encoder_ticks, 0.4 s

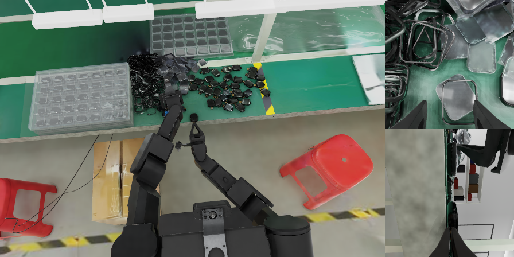R joints -19 1 44 -67 75 -10 35, 532 6 3, 100 8 0, 0 -1 100, 2. L joints 53 0 -42 42 33 36 -50, 683 112 24, 60 12 -79, 17 -99 -2, 43. Camera 36 41 1165, 38 -2 -92, -9 -100 -2
1828,2065,2547,1288,2900,1932,2446,2,2655,2049,1573,2527,2422,2458,1483,43

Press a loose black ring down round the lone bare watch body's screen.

1828,2065,2547,1288,2900,1932,2446,0,2674,2077,1588,2458,2438,2440,1521,44
